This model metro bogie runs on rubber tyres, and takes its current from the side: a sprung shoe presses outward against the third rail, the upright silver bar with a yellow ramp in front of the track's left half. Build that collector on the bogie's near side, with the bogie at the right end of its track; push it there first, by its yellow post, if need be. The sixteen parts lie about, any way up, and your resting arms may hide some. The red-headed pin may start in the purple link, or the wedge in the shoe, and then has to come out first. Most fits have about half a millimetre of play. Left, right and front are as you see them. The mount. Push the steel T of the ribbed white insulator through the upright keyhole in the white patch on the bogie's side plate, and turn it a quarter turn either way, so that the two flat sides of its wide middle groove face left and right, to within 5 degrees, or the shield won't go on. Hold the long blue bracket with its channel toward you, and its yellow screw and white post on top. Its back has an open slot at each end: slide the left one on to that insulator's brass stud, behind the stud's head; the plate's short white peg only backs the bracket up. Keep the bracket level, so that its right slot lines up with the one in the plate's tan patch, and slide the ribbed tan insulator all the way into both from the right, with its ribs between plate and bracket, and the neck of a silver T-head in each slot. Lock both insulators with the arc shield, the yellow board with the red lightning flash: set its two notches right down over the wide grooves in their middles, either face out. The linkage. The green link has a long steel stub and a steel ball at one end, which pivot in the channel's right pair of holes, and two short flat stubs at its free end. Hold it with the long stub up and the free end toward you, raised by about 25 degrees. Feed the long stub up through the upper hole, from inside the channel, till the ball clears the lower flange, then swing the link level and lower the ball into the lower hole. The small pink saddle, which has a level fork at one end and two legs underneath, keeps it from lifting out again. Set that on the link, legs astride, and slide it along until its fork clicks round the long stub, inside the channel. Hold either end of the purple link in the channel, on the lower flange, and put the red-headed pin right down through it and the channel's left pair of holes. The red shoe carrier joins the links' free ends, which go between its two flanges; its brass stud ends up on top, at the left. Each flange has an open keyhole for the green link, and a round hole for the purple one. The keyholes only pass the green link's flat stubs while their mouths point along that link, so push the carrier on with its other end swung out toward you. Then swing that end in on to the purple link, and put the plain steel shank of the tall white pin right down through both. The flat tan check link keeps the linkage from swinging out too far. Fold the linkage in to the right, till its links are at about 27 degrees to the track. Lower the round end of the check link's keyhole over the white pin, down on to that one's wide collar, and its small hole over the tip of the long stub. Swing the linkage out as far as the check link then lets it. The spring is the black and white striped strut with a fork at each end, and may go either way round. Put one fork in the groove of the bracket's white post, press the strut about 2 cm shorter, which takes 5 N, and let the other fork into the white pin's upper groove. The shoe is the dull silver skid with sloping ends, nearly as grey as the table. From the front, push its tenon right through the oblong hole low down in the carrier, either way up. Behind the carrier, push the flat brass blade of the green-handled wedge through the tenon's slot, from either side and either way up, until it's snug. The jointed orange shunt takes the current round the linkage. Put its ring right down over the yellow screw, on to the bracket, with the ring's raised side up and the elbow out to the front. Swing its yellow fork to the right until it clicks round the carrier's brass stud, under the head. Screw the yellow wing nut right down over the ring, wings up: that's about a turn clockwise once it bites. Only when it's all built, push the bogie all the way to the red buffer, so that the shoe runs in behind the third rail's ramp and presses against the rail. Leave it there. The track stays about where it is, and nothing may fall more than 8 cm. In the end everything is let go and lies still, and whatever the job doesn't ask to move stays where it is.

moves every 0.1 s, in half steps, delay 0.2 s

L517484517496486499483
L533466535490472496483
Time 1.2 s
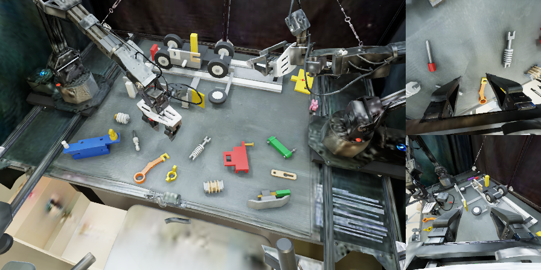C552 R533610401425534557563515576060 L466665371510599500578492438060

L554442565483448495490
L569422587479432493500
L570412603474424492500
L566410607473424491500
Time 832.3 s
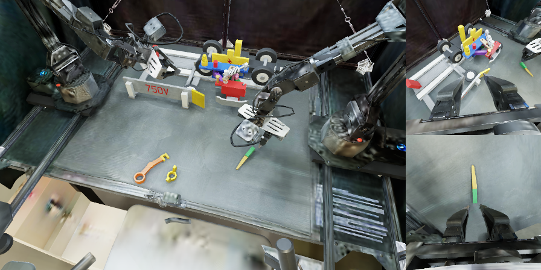C552 R538666362489599488423500564025 L475630414570557543552500415045

R501524493
R501522493
R503522491
R497512494500498500500
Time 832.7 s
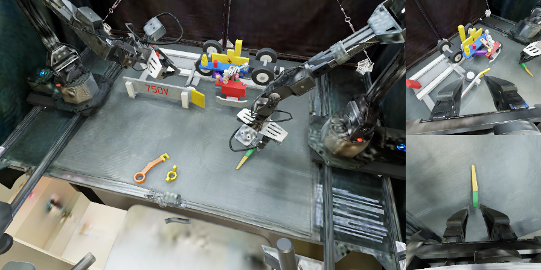C552 R538670362489599488423500564025 L475630414570557543552500415045

R493504499500500503500
R493500499
R494500500
hold
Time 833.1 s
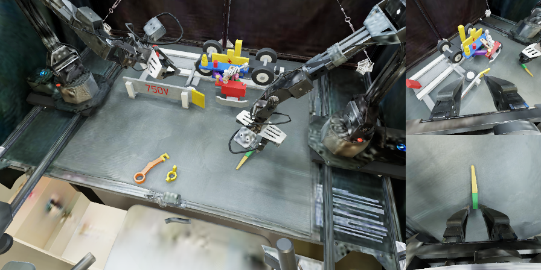C552 R537671362488599488423499564025 L475630414570557543552500415045

hold
hold
R499500499500500500475
R499500499500500500475
R496500499500500500488
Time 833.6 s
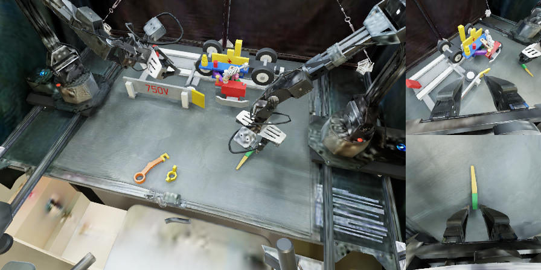C552 R537672362488599488423499564012 L475630414570557543552500415045

R499500499500500500489
R496498499500500500489
R496498499500500500489
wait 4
R496498499
hold
hold
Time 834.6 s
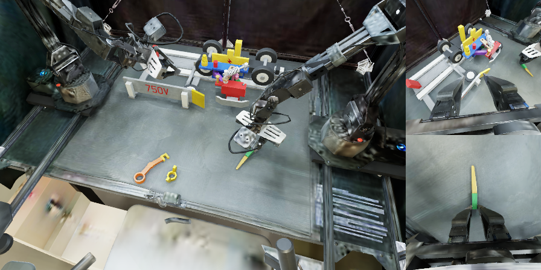C552 R537672362489599488423499564012 L475630414570557543552500415045

hold
R496474502500502503490 L498482479
R494450503499502504490 L496464458500502500500
R503432514500512506490 L491446431496498499500
R515430528502524504490 L487440415492494500500
R527438547502542504490 L496464449476476505500
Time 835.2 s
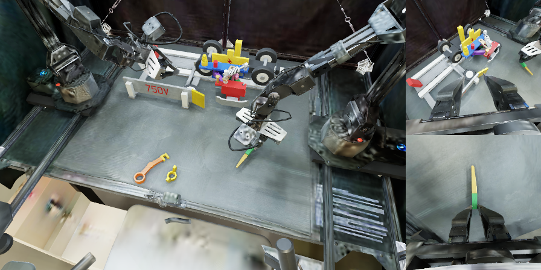C552 R537665362488598488425498566012 L474626409570557543552501415045

R537446560500554506490 L508492486463460507500
R548456565502560504490 L526512519451446505500
R558464561500562503490 L533522532445440503500
R558472561502560504490 L539524532442438500500
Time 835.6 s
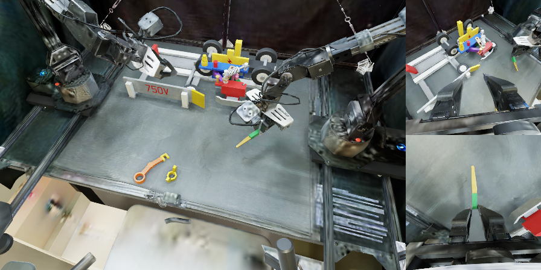C552 R541655371481598493448496586012 L474623403559568544568488428045

R557480562503560503490 L543520527441438499500
R553488575506562503490 L549514524440438496500
R547496587509560503490 L550510526442436494500
R543510591508554500490 L556506528443436493500
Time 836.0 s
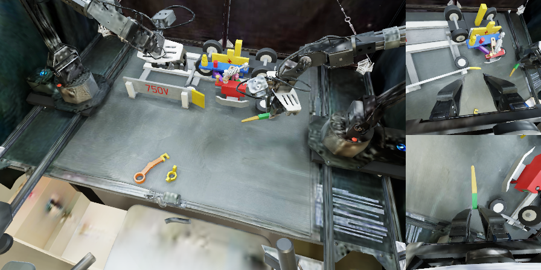C552 R550649383477597503485493599012 L481628408542583537589469467045

R539518590508550497490 L560500532443436490500
R533526567506538497490 L565494537443438487500
R525530546504526498490 L567488539444438486500
R516534524501512499490 L570482545444436483500
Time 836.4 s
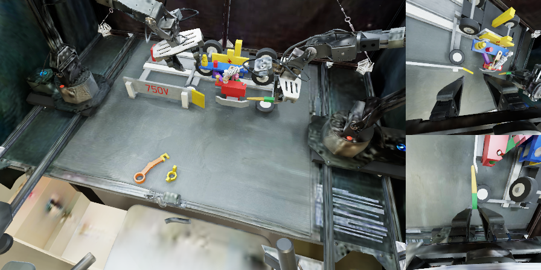C552 R556650399479597515516488598012 L490630414534592522592463516045

R509536511 L573478551444436483500
R501538501 L575472560446438482500
R497536497500498497490 L575466566444438480500
R486524503500498500490 L577456579444438477500
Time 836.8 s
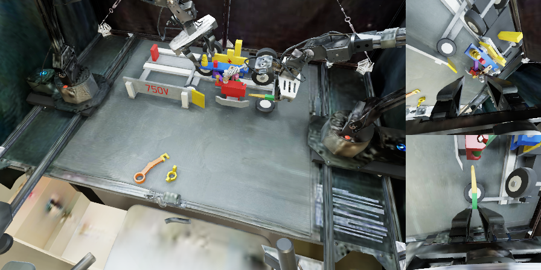C552 R557655402480596517521487597012 L502629423536593504574469560045

R476514505501496501490 L576450586446436476500
R472508506 L569454599450442477500
R468502508 L563460605453446477500
R480502506501500501490 L554490609466462481500
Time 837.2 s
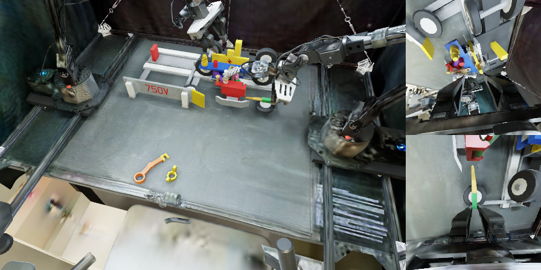C552 R555658403480596517520487597012 L514624437546588491542487590045

R496504502 L545520609478476485500
L532532594490488490500
L523528572494494492500
L516512535497498494500
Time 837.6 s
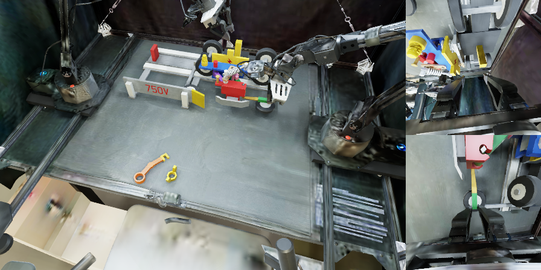C552 R552658404480596518520486597012 L521629456553583487525499597045

L512498511
L510486498
R504502498 L507480496
L506480497
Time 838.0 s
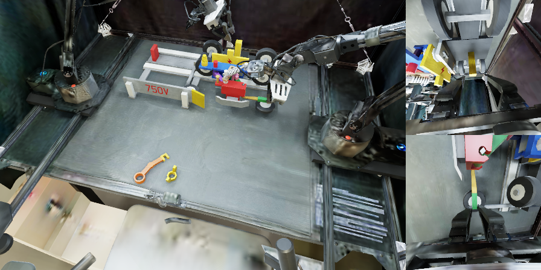C552 R552658404479596518520486597012 L522634461554583486524500597045

L507478496
R503502497 L507480496
L507480496
L507480496
L506482494
L504482496
L504484496
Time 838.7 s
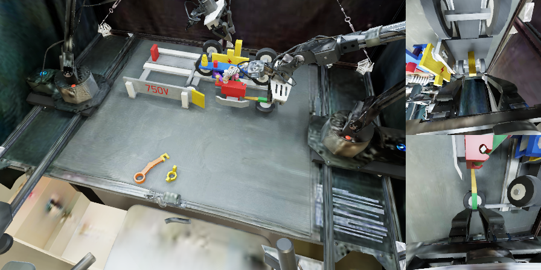C552 R553658404479596518520486597012 L523634461554583486524500597045

L506484494
L504480496
L506482497
L504482496
L515484490500502494500
L526490481501502493500
L533502479501502493500
L534510482500502494500
L525508491
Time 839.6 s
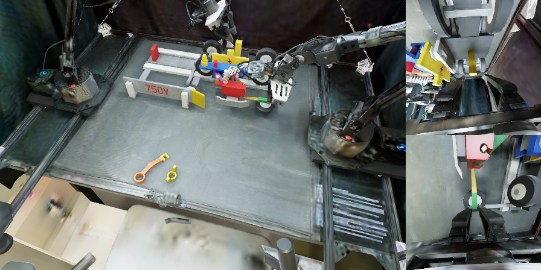C552 R553659404479596518520486597012 L525635459555582486525500597045

L521504495
L520500497
L518500492
L517494491
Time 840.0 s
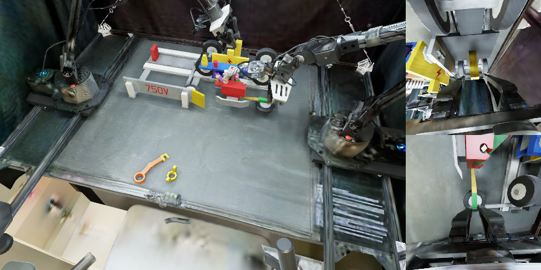C552 R553659404480596518520486597012 L528639458555582486525500597045

L511494497
L506494503
L504494504500498497500
L500500506
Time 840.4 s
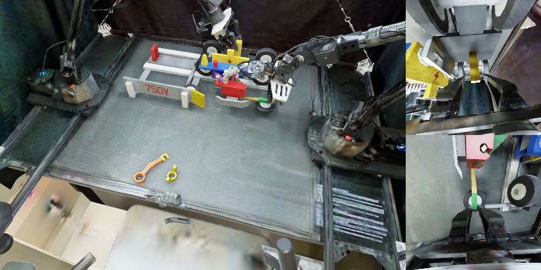C552 R553659404480596518520486597012 L530641458555582486526500597045

L499498507497498500471
L500494506499498499471
L499492504499498499483
L500490503499498499495
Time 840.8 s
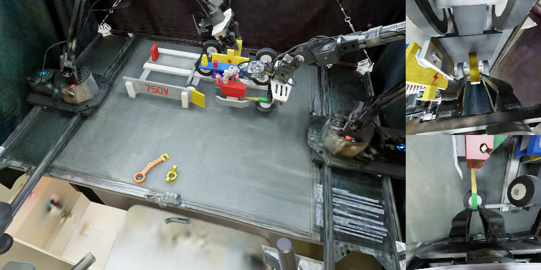C552 R553658404480596518520486597012 L530642458555582486525500597022

L500490503499498499495
L500490500499498499495
L500488503500498497505
L500490503
L500488503
L500488503
L499490501
L500490500
L500488503
L499490501
L499490501
L500488503
L501488501
L501488501
L500490500
R490500502 L500490500
R482498505 L499490501
R476496508 L500490500
R480494509 L499490501
R480494509 L500490503
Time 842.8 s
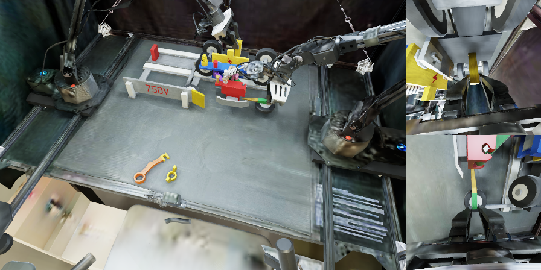C552 R551659404480596517520487597012 L530642458555582486525500597022

R479494508 L499490501
R479494508 L500488503
R486496506 L500488503
R494496503 L500490500
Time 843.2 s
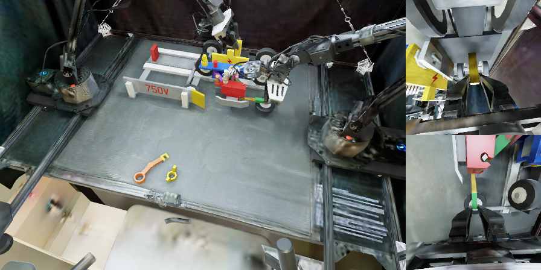C552 R550659404481597517520487597011 L530642458555582486525500597022

R496498502 L501488501
R494498503 L500488503
R496496502 L501488501
R496498502 L500490500
R496496502 L500490500
